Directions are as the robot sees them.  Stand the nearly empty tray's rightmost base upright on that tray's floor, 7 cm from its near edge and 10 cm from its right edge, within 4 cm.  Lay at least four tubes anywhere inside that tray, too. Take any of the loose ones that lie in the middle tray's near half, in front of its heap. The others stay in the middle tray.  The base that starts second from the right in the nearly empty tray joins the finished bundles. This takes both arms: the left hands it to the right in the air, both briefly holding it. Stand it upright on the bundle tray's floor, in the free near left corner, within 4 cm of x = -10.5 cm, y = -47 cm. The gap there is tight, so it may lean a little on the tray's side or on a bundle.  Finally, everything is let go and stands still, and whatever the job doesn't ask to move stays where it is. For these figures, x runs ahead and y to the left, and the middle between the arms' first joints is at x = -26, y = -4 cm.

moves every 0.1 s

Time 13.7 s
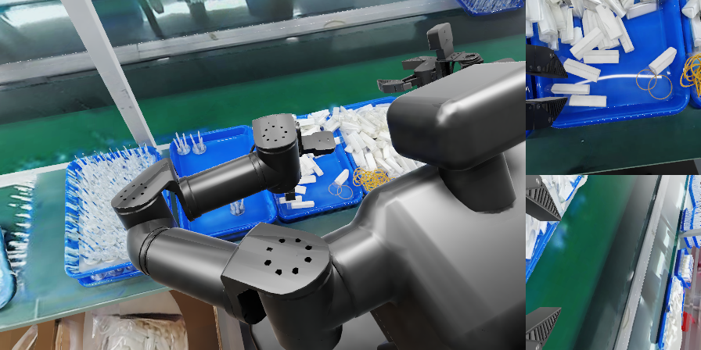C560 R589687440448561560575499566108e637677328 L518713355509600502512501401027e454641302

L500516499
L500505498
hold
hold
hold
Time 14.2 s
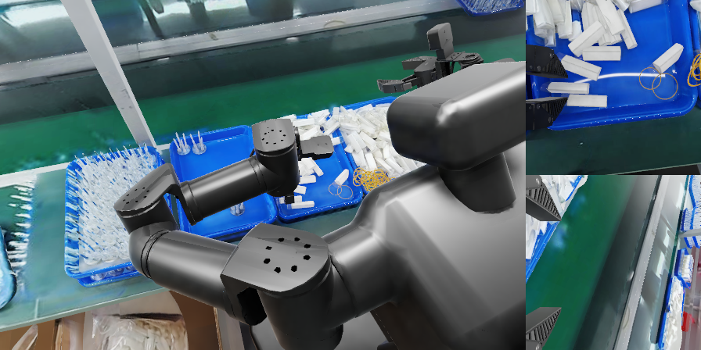C560 R589687440448561560575499566108e637677328 L518716354509600501513500401027e455643301

hold
hold
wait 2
L501503501
L501506501500501501500
L501506501
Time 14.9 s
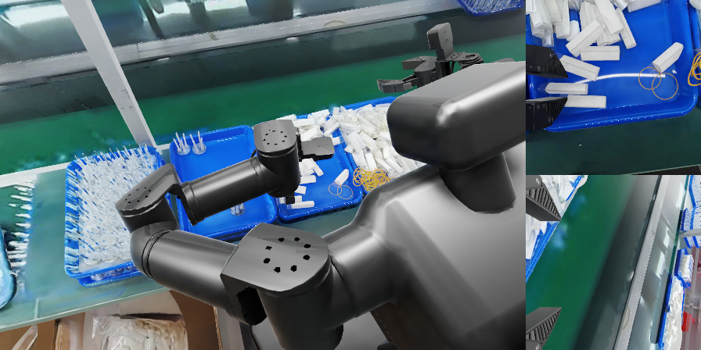C560 R589687440448561560575499566108e637677328 L519717354509600501512500401027e455643301

L500506501
L499507501
L500507500
L500507499
L500508500
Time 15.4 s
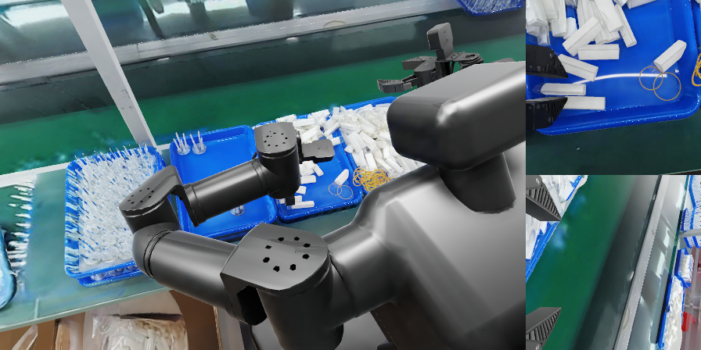C560 R589687440448561560575499566108e637677328 L519720355508600502512501401027e456644301

L499508499
L499505502
L499502505
L499501506
L499502502
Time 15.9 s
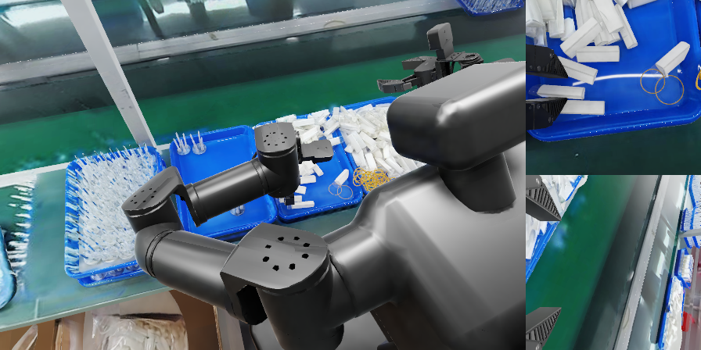C560 R589687440448561560575499566108e637677328 L519722356508600501511500401027e457645301

L499503498
L499503497
L500503498
L500503499
L500503498
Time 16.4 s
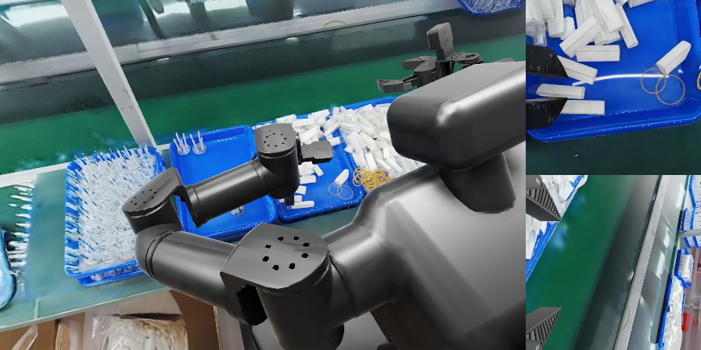C560 R589687440448561560575499566108e637677328 L519723356508600502512501401027e457645301

L499504498
L500500500
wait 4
L499501499500500500473
L499501499500500500473
L500500500500500500483
L500501499500500500486
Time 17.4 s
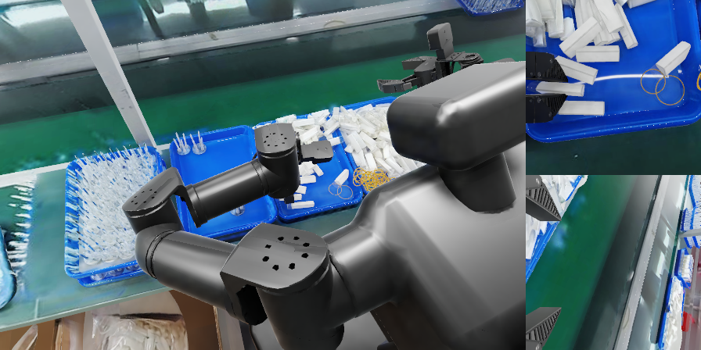C560 R589687440448561560575499566108e637677328 L519723356508600502512501401015e457645301

L500501499500500500486
L500500499500500500486
L500488499
L500476499
L497462504
L494454506
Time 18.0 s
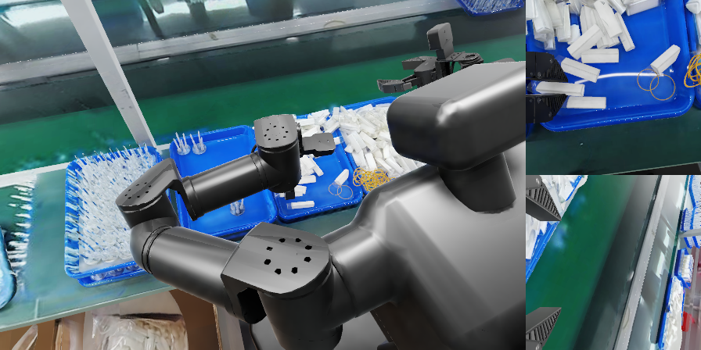C560 R589687440448561560575499566108e637677328 L518712356508600500512499401015e455641302

L475464518
L458479528
L447492534
L447498535
L448504531
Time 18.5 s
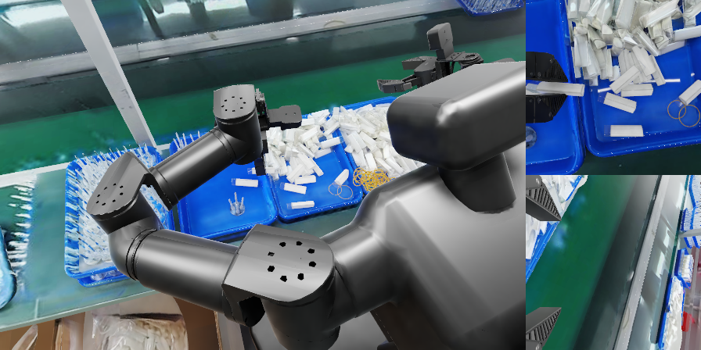C560 R589687440448561560575499566108e637677328 L497705369509600501510500401015e449633299

L451506529
L467517520
L481526511
L495525502
L498519499
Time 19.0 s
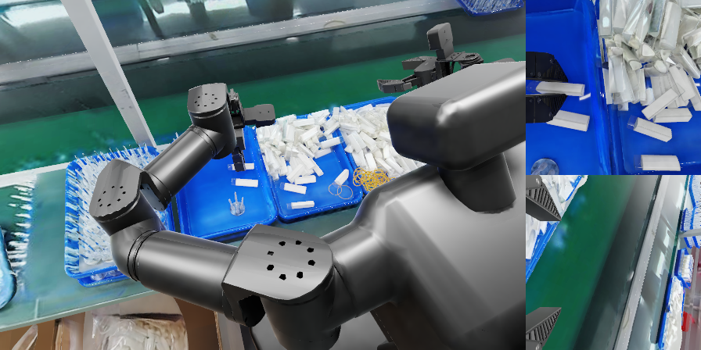C560 R589687440448561560575499566108e637677328 L485714376508600502512501401015e450634299

L500509500
L500503500
hold
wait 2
L499499500500500500514
L499498500499500500509
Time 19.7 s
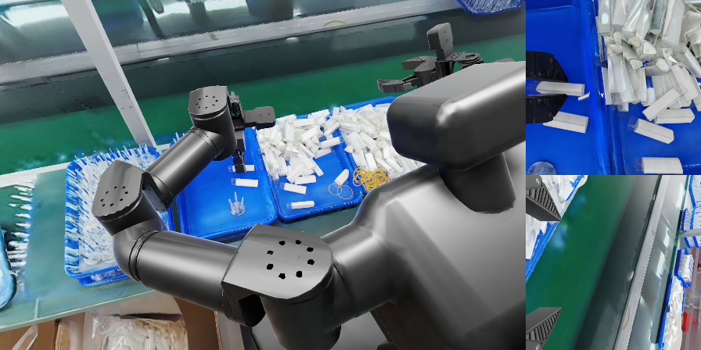C560 R589687440448561560575499566108e637677328 L485716376508600501512500401019e450635299

L501486499500500500506
L503473499
L520474487
L537481476
L549490466
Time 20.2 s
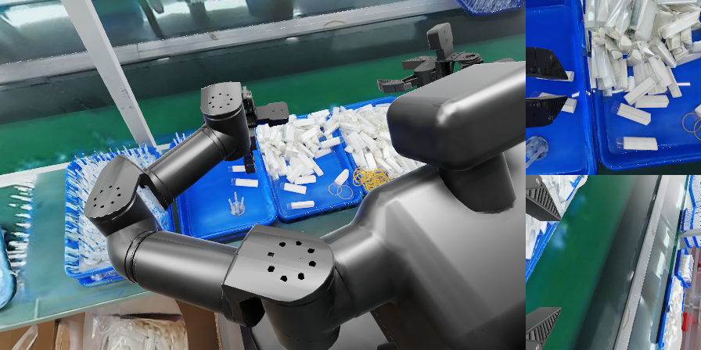C560 R589687440448561560575499566108e637677328 L495706370508600502513501401023e449633299

L551496463
L553498462
L553497463
L546508467499503499500
L539519471
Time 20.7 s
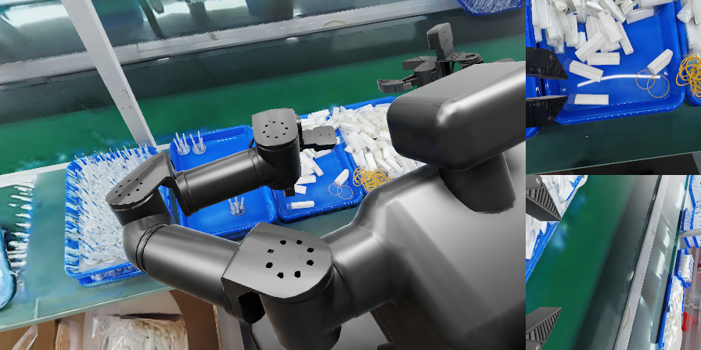C560 R589687440448561560575499566108e637677328 L519708353508600502511501401023e453638303

L521526482
L509528492
L500517498
L500506497
hold
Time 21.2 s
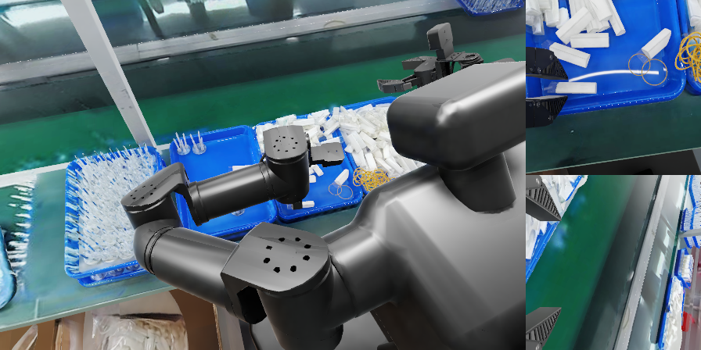C560 R589687440448561560575499566108e637677328 L523716350509600501510500401023e456644302

hold
L499503500
L499505500
L498505500
L498505500
L498507500
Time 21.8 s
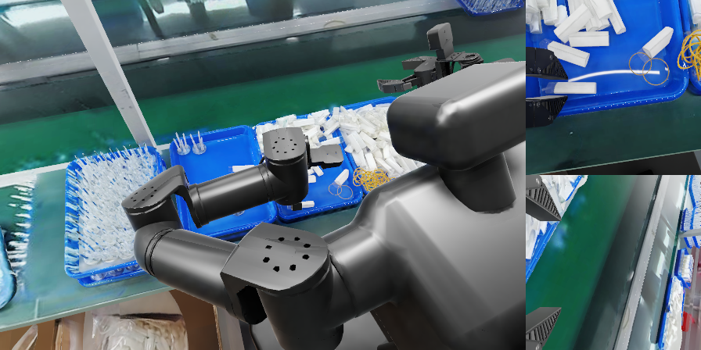C560 R589687440448561560575499566108e637677328 L523718350509600501510500401023e456645302

L499506500
L499506499
L499506500
L499505499
L499506500
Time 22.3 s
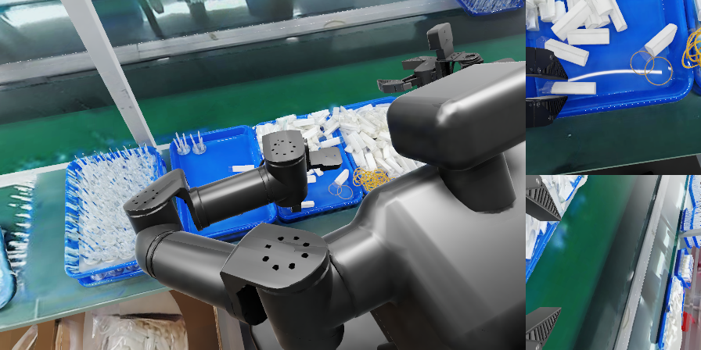C560 R589687440448561560575499566108e637677328 L523721350509600501510500401023e457646301

L500507500
L500506499
L500503499e502507496
L500502500e502507496
L501503499
